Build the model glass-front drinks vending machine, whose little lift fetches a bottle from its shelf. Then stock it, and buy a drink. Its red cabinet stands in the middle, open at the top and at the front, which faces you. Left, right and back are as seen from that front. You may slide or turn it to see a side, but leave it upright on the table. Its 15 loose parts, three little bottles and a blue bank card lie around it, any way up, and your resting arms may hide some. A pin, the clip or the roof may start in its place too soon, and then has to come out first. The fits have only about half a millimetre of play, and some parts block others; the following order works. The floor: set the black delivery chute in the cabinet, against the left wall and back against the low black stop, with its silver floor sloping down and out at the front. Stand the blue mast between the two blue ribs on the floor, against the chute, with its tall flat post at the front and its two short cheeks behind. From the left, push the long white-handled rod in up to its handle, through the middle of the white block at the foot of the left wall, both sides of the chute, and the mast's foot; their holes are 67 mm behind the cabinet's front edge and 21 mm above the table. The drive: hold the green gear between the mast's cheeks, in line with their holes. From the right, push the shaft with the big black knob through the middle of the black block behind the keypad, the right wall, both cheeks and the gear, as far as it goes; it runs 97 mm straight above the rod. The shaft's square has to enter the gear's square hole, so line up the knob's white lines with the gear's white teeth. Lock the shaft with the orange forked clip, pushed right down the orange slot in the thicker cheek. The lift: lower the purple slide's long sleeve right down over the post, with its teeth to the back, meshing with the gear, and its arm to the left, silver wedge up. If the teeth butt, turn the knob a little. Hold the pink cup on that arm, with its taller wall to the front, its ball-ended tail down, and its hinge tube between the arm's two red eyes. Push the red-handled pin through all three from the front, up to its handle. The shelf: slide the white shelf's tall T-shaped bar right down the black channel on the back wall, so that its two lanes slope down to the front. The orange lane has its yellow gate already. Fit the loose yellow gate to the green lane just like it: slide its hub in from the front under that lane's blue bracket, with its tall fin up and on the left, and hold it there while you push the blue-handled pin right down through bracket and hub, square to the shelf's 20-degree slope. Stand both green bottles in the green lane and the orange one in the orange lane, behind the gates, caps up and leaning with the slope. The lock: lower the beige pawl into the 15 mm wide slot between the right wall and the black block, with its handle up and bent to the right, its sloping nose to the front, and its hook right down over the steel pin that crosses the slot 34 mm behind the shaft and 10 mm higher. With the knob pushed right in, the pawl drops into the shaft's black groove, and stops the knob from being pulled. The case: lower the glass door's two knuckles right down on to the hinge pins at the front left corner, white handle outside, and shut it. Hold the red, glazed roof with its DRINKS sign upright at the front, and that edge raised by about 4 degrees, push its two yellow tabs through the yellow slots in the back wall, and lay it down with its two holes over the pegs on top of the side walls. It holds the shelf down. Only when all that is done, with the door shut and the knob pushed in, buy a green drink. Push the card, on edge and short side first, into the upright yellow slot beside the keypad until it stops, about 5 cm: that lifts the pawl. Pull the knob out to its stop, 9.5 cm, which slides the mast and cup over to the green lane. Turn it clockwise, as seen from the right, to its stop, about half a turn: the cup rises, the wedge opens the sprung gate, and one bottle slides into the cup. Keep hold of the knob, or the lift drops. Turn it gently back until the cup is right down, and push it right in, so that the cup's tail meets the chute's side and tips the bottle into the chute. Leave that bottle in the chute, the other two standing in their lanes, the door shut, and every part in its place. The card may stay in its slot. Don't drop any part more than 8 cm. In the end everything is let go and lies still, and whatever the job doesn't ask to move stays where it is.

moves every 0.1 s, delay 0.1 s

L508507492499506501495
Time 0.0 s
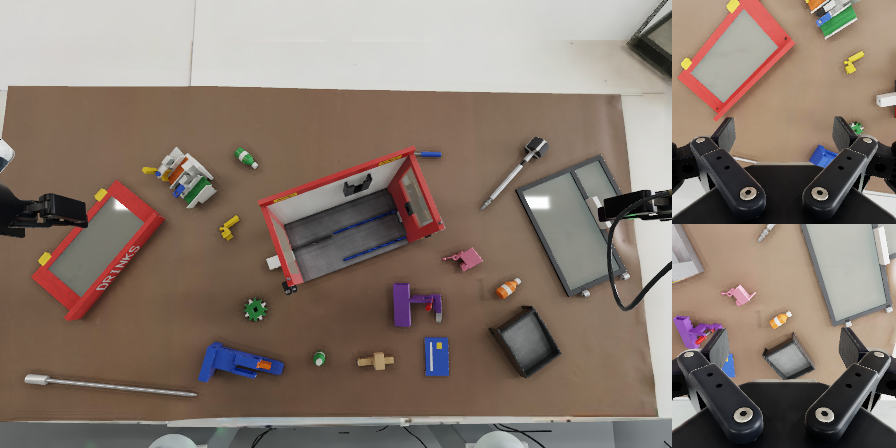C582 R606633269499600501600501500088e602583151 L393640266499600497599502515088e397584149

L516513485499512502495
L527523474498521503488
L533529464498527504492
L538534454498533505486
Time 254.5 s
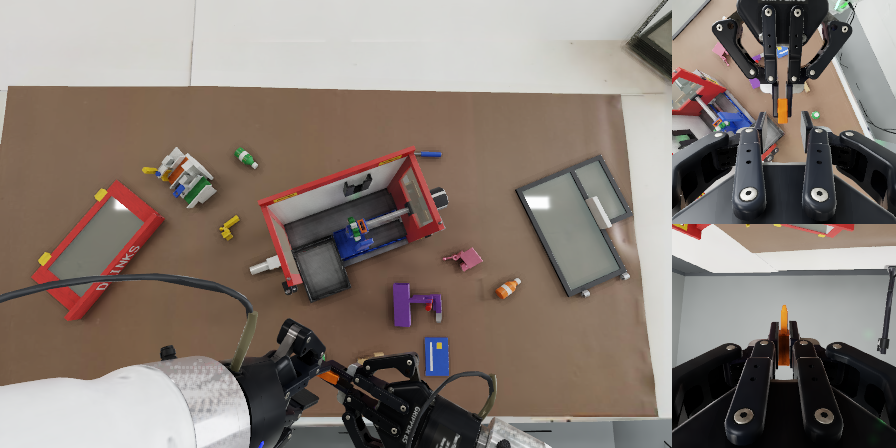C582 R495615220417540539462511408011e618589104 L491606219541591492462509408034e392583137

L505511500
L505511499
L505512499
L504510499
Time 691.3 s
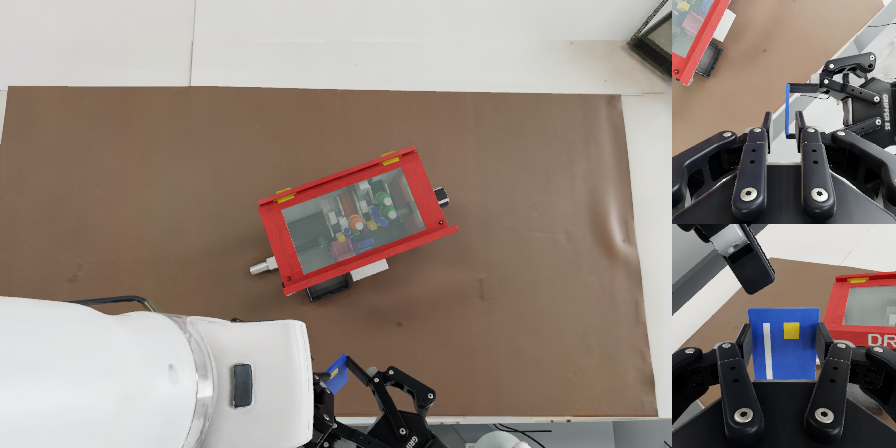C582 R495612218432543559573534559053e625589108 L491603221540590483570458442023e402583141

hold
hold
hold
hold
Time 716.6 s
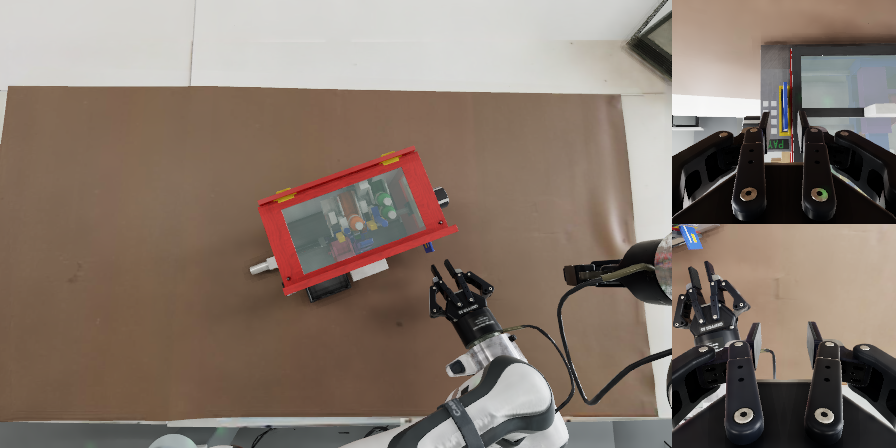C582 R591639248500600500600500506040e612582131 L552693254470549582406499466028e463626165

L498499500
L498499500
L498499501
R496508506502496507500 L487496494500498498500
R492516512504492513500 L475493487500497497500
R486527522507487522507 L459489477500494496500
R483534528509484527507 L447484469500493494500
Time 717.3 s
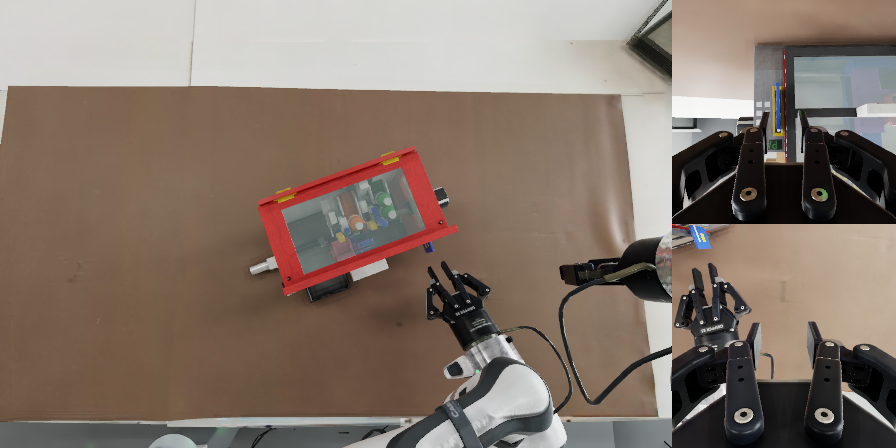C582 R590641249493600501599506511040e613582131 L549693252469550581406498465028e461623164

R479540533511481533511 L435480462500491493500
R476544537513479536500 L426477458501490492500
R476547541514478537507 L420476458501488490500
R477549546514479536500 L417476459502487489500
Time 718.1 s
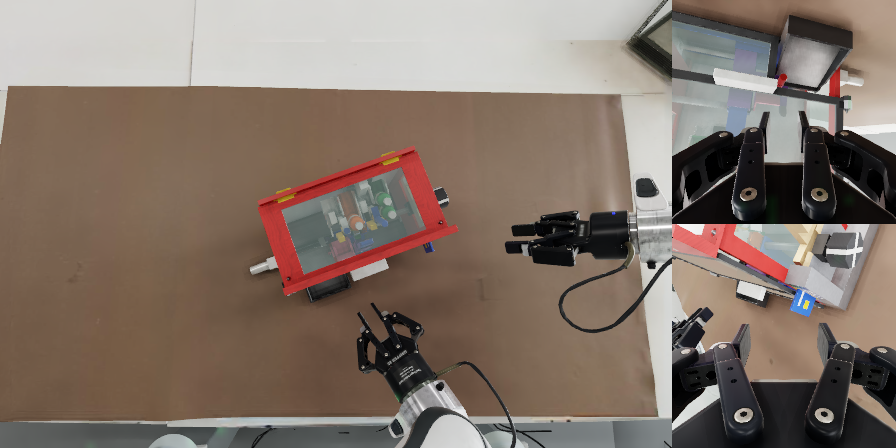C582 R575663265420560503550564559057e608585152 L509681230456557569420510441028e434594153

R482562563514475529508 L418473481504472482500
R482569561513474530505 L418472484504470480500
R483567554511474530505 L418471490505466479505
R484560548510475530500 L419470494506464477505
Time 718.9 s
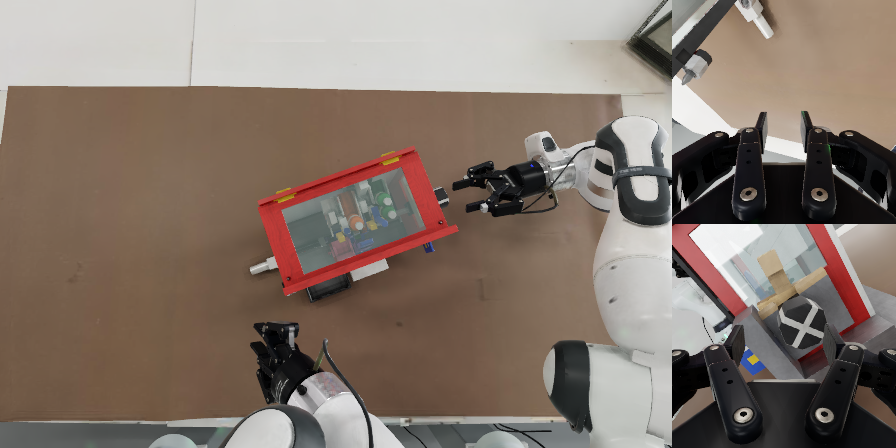C582 R563690289404504473480555581066e600630208 L460665223443574535484532407033e403583135

R501508508502494503500 L436473514509454476500
R501502505501497502500 L439474517509454477500
R501501504 L443474519509453477500
R501504503 L445473521509453478500
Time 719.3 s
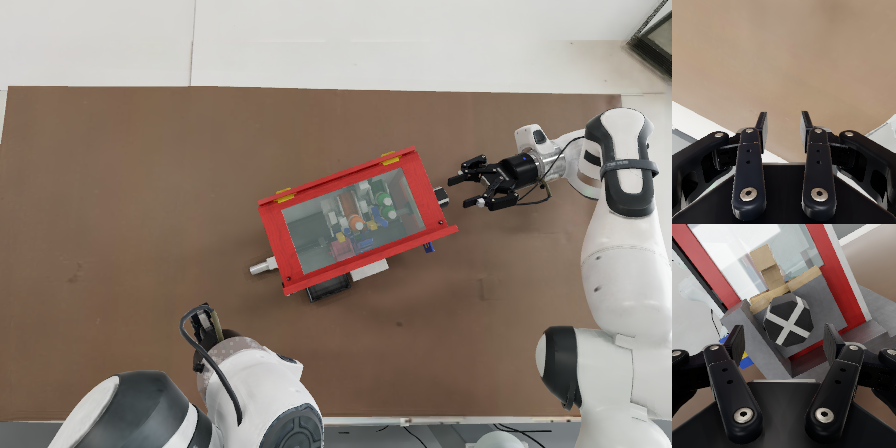C582 R563691291405501468473551582066e603639212 L439658226450585515535535413033e393583129

R502506502 L446470524509453478505
R502506502 L447469525509453478505
R502506502 L446468525508452478506
R502506502 L445467525508452478500
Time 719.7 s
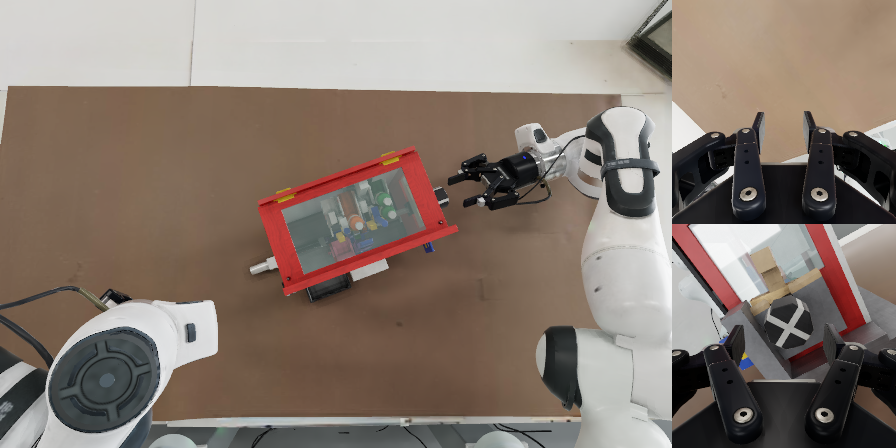C582 R563691291405502468473551582066e603639212 L421652232467594501577527442038e388584125

R502506502 L445468523508455480500
R502506502 L446468520507457481500
R501507502 L452471516507463484500
R501506502 L456474513506468486500
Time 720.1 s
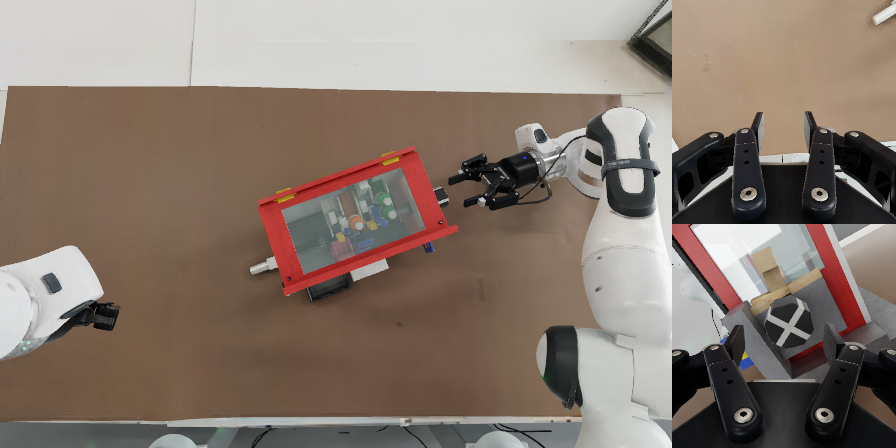C582 R563691291405500468472550582066e604640212 L402644237492600496599508487040e386585122

R500504502 L472480510504478491500
R499502502 L486486509503486495500
R498500502 L496490508502492499500
L501492508502494500500
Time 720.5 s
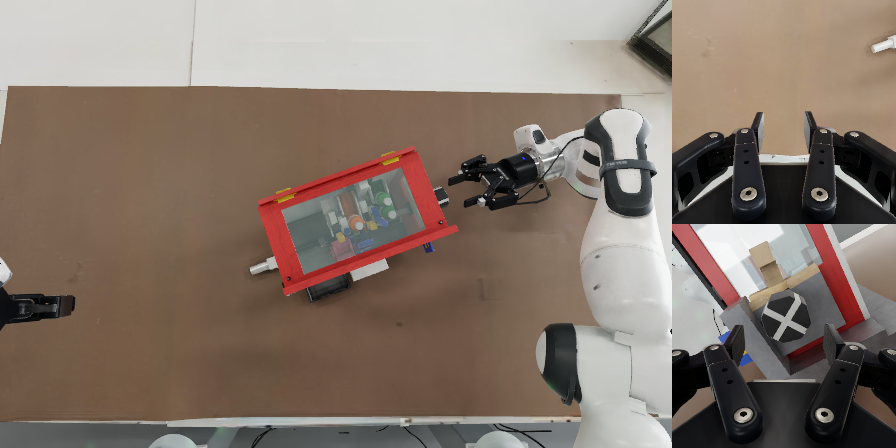C582 R563692291406500467471551581066e605642212 L394641237500600498600500501040e385585120

L501492508502495500500
L500492508502496500500
L500492508502496501500
L500492508502496501500
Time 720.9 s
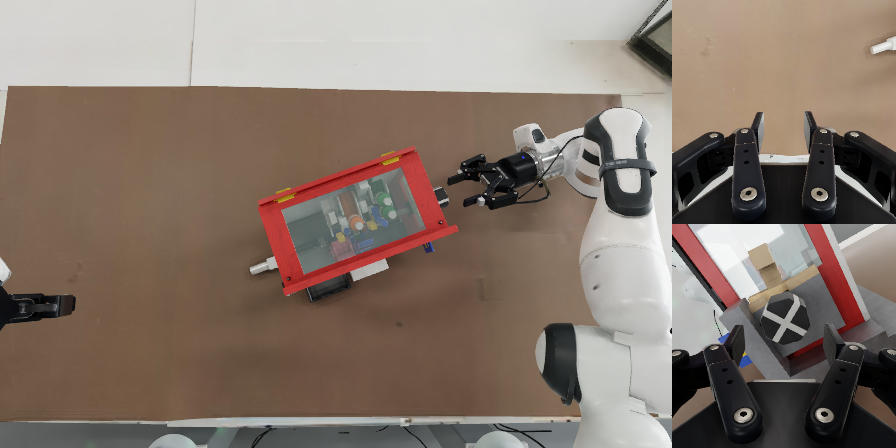C582 R563692291406499467471551581066e605642212 L395641237500600498600500503040e385585120

L500492508502496501500
L499493508502496501500
L499493508502496501500
L499493508501497501500
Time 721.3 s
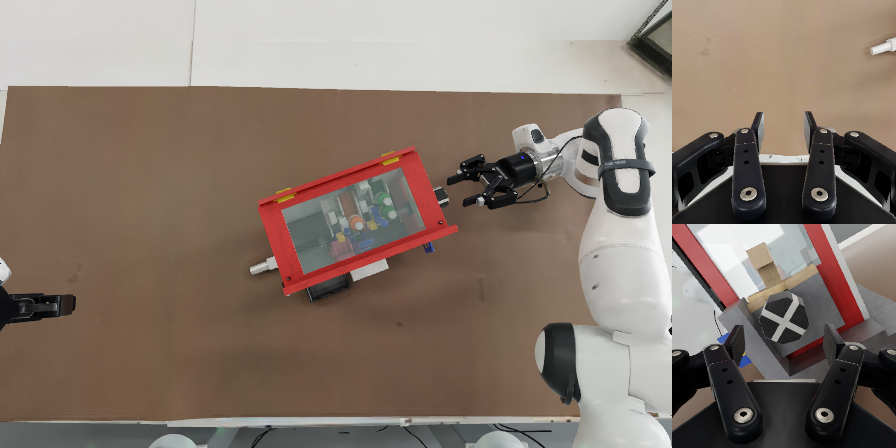C582 R563693291406499467471552581066e605642212 L395640238500600498600500503040e385585120

L499494507501497501500
L499494507501497501500
L499495507
L499495507
L499495507
L499495507
L499495507
L499496506
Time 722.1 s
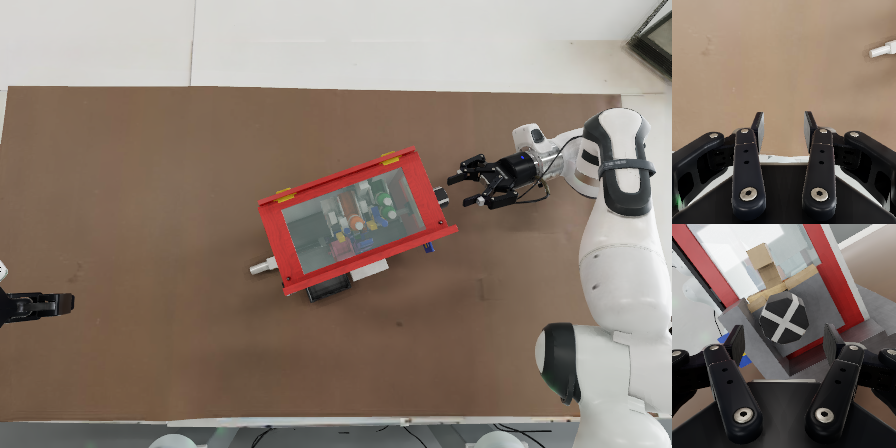C582 R563692292406499467471551581066e605642212 L395639238500600499600500505040e385585120

L499498506
L499500505
L499501504
L499501504
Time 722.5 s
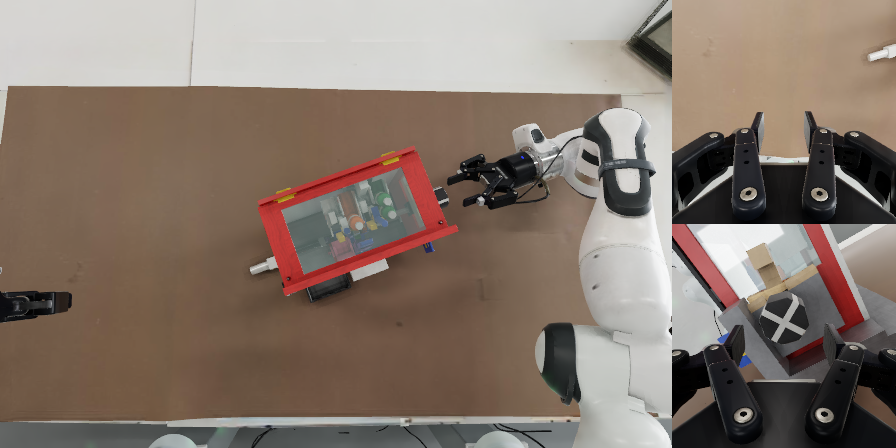C582 R563692291406499467471551581066e605642212 L395638239500600500600500506040e385585120

L499501504
R498500499 L499501504
R495500498 L499501504
R494500497 L499501503
R491500496 L499501503
R490501496 L499501502
R489501495
R488501495
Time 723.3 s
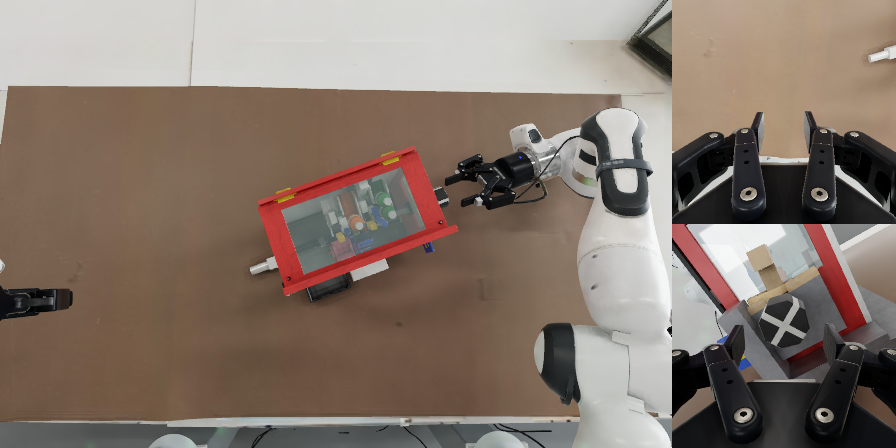C582 R561692291406498466470551581066e604643212 L395639239500600500600500506040e385585121

R488501495499501499500
R489501495
R489501495
R488501494
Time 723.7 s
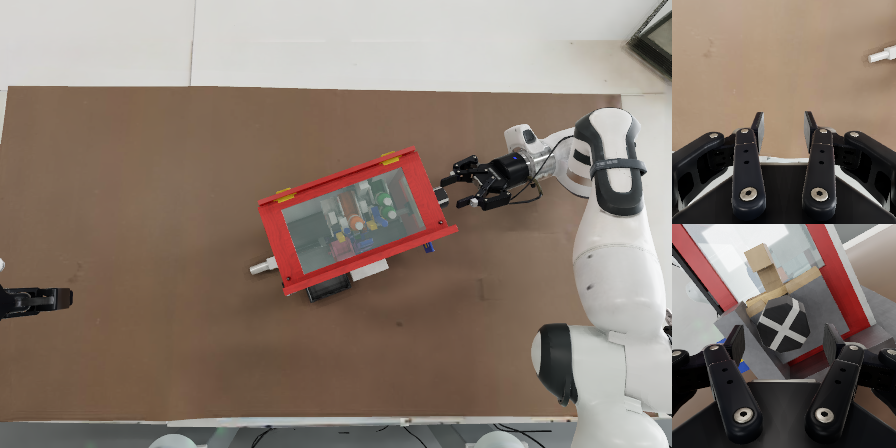C582 R559692290406498465469552580066e603643213 L395639239500600499600500506040e385585121

R489500495
R488499495
R488499495501502498500
R488499496501503498500
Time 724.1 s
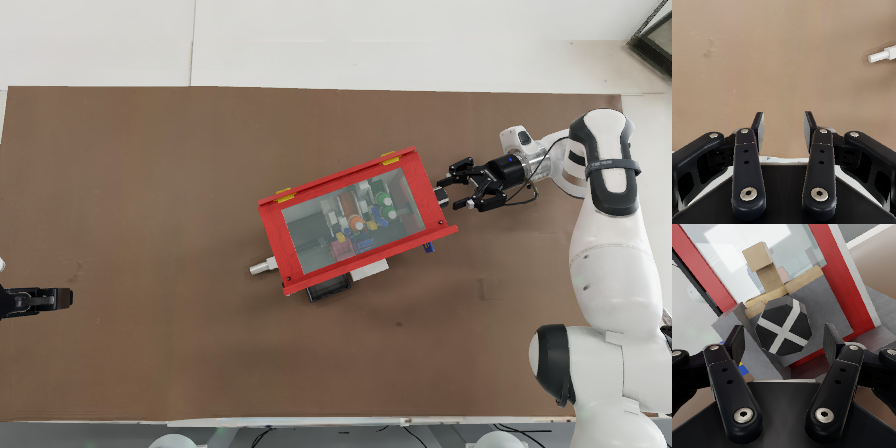C582 R557693289407497464468552579066e602642212 L395639239500600499600500506040e385585121

R488500495501503498500
R487501494501503498500
R489501494501503498500
R491501495501503498500
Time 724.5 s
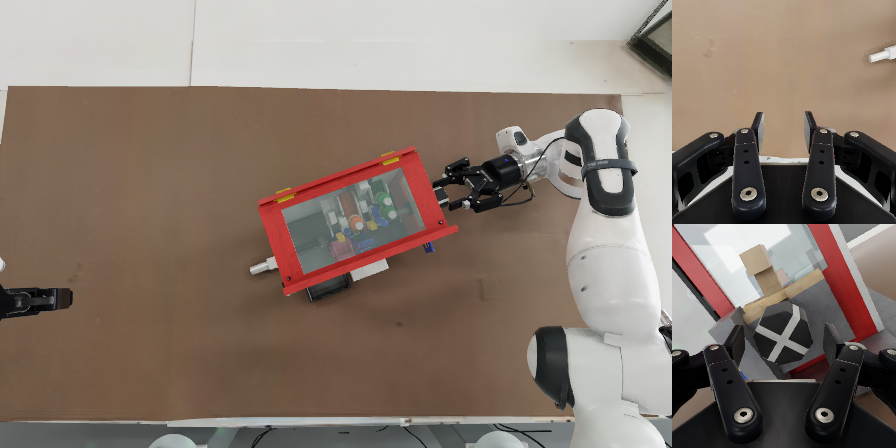C582 R555692289407497464468553579066e601641212 L395639239500600499600500506040e385585121

R494501496502503498500
R496502496502503498500
R496502496502503498500
R496502496502503498500
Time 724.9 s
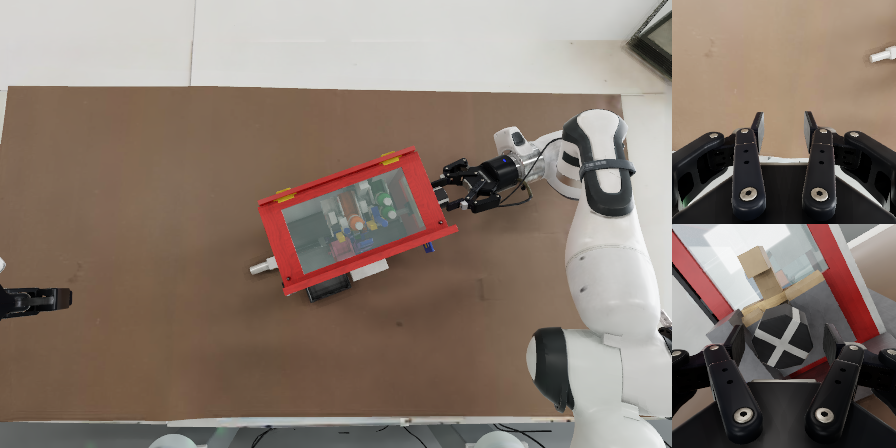C582 R554692289407497465469553579066e600640212 L395639239499600499600501506040e385585121

R496502496502502498500
R496502496502502498500
R496502496502502498500
R496502496502502498500
R496502496502502498500
R496502496502502498500
R497502496502502498500
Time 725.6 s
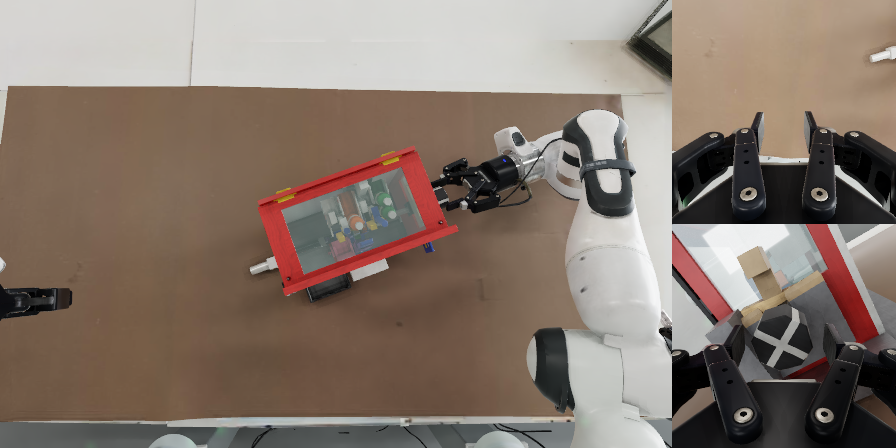C582 R553692289406498465469553579066e600639212 L395639239499600499600501506040e385585121

R498503495
R500504495
R502505496
R503506496
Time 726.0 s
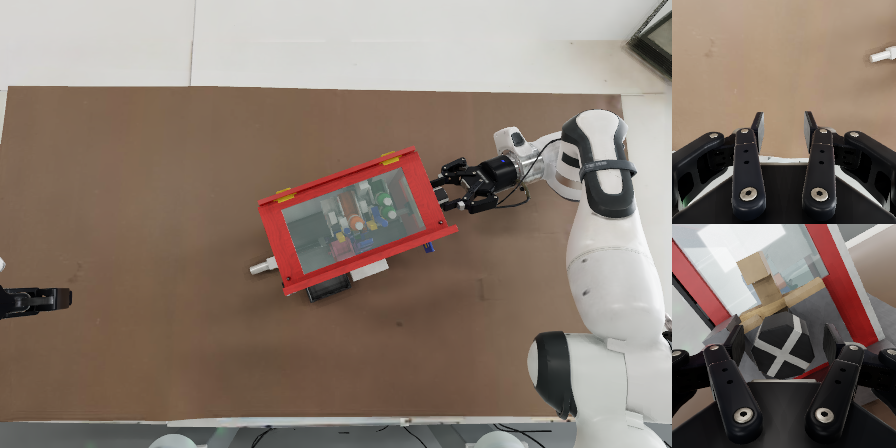C582 R552691289406499466471551581066e599637211 L395639239499600499600501506040e385585121

R504507497
R503506497
R503506497
R503506497
R503506497
R503506497
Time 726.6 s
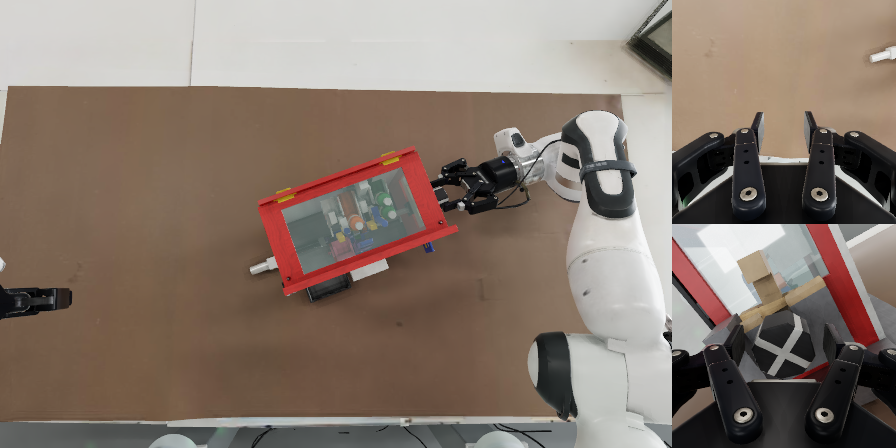C582 R552691288406499466471551581066e598637211 L395639239499600499600501506040e385585121

R503504498
R502502499
hold
hold
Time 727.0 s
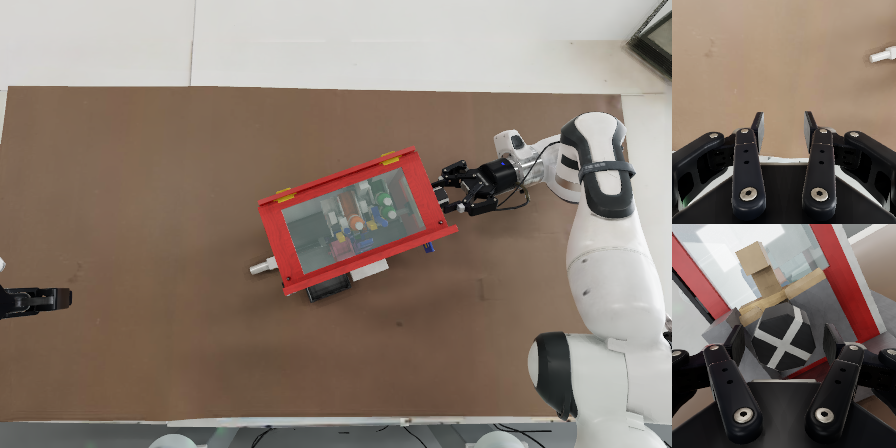C582 R552692288406500466471552580066e598636211 L395639239499600499600501506040e385585121

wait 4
R501501500500500500460
R501501500500500500460
R501500500500500500460
R501500500500500500460
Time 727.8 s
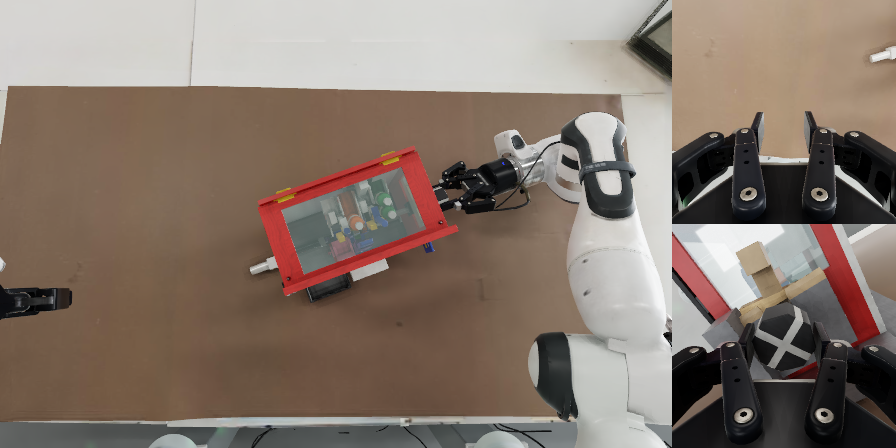C582 R552692288406500467471552580049e598636211 L395639239499600499600501506040e385585121

R501500500500500500460
R501500500500500500460
R501500500500500500460
hold
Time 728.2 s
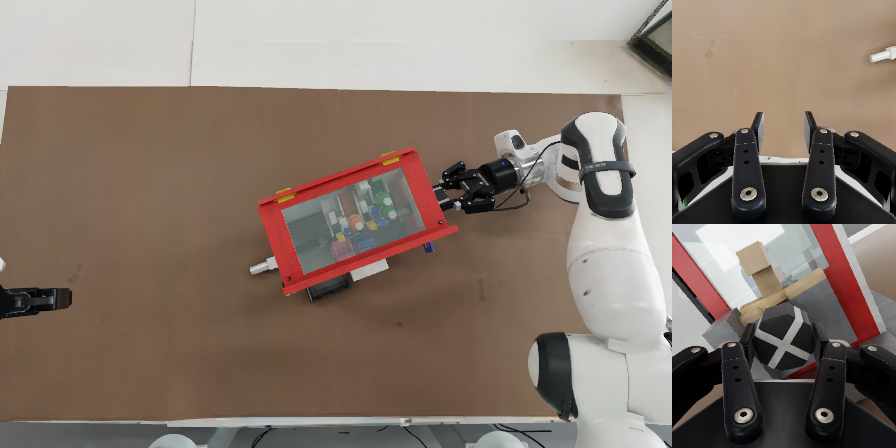C582 R552692288406500467471552580048e598636211 L395639239499600499600501506040e385585121

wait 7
R501500500500500500518
R501500500500500500518
R500500500500500500518
R500500500500500500513
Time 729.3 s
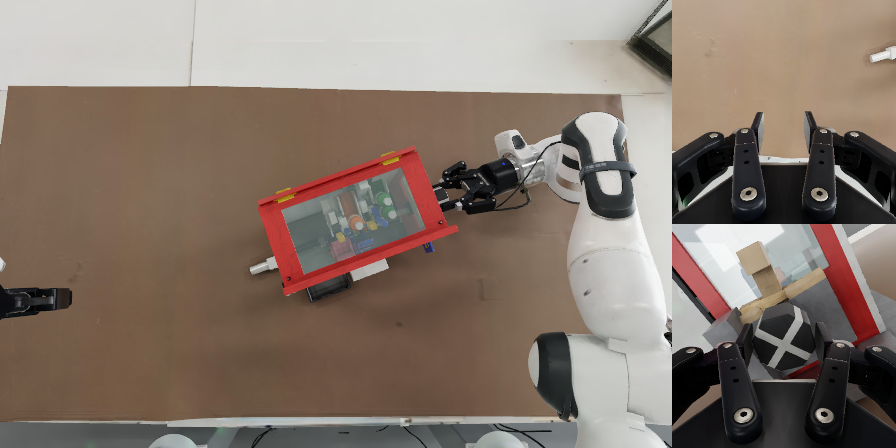C582 R553693288406500467472552581059e599636211 L395639239499600499600501506040e385585121

hold
hold
R498500500
R498500500
R498500500
R498500500
R498500500
R498500500
R498500500
R498500500
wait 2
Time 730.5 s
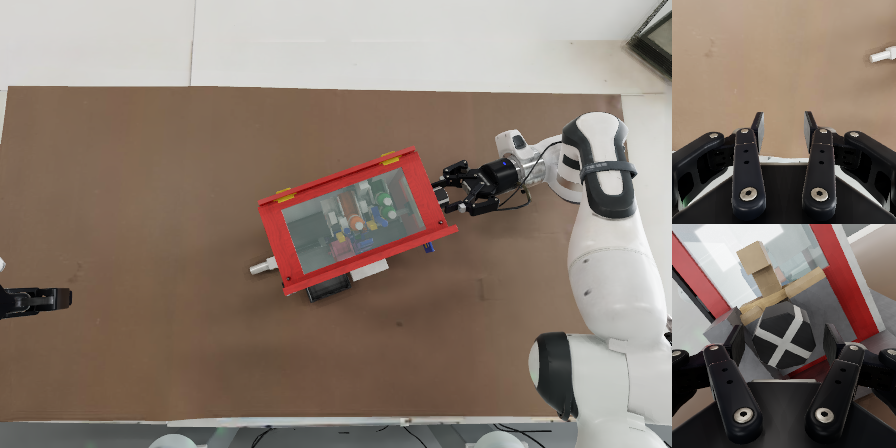C582 R553693288406500467472552581066e599636211 L395639239499600499600501506040e385585121

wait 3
R510500504
R519500507
R526500510
R529501511
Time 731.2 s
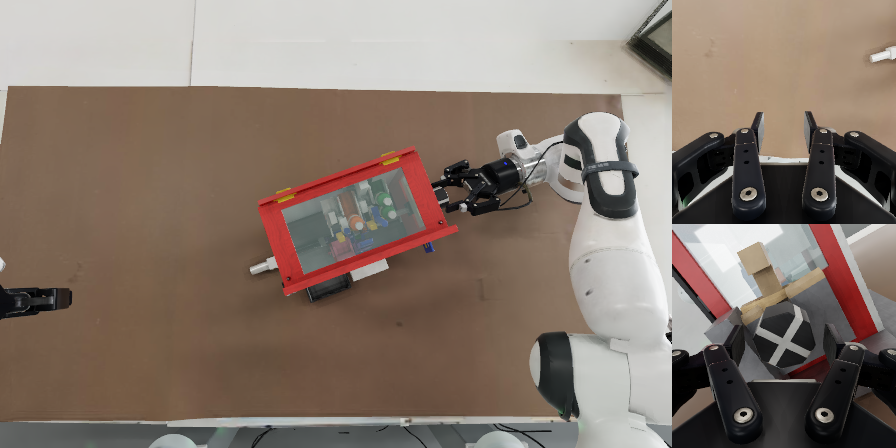C582 R554692289405500468472552581066e600636211 L395639239499600499600501506040e385585121

R527502509
R518502505498497501500
R513503504498496501500
R510502503497496500500
